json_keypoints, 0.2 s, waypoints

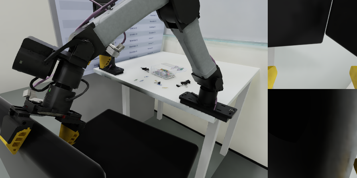R -530 -180 74, -58 -15 -80, 79 13 -60, 94. L -239 70 146, -40 -8 -91, -85 -34 40, 94. Camera -556 -500 330, 62 66 -43, 73 -69 0
{"right": {"points": [-459.9, -161.9, 170.4, -574.8, -187.0, 108.6, -484.7, -172.5, 40.4]}, "left": {"points": [-190.7, 79.5, 255.1, -287.3, 50.5, 168.7, -190.6, 89.2, 122.6]}}

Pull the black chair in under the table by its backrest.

{"right": {"points": [-458.0, -194.7, 197.6, -569.0, -218.1, 128.3, -474.9, -200.0, 65.8]}, "left": {"points": [-218.1, 64.6, 254.9, -316.7, 27.1, 174.3, -222.8, 65.1, 122.1]}}
